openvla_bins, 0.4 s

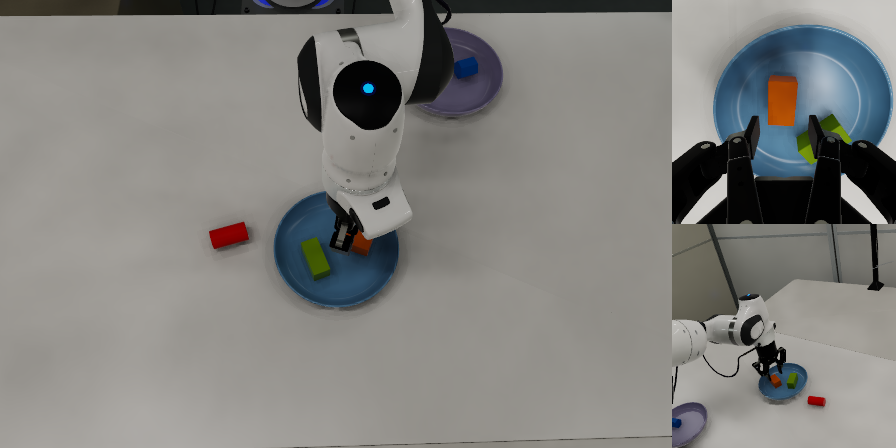R 21 8 869, -3 40 92, -30 87 -39, 50. Camera 859, 2 -40 -91

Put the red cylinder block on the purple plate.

44 112 125 128 107 78 190
